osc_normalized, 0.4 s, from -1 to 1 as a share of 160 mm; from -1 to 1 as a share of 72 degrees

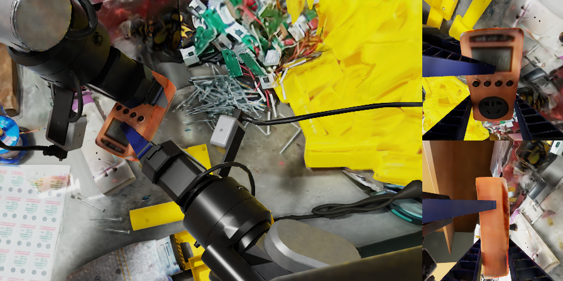R 407 95 146, 86 44 -24, -8 -34 -94, 34. L 449 68 159, -7 -35 -94, 67 68 -30, 61. Camera 144 41 843, 31 -7 -95, -22 -98 0

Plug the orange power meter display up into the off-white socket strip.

[0.001, 0.001, 0.003, 0.000, 0.000, 0.000, -0.31, 0.002, -0.002, -0.001, 0.002, 0.002, 0.002, 0.59]
